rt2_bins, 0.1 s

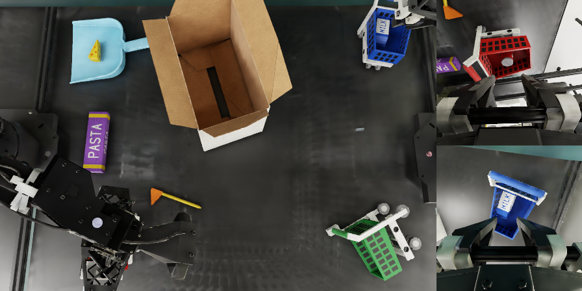R 244 -329 144, 21 28 -94, 12 -96 -26, 33. L -172 213 158, -8 33 -94, -99 4 10, 42. Camera -165 8 802, 24 3 -97, 1 -100 -3

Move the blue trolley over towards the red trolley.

0 130 127 130 121 120 148 132 128 128 128 128 128 128 94
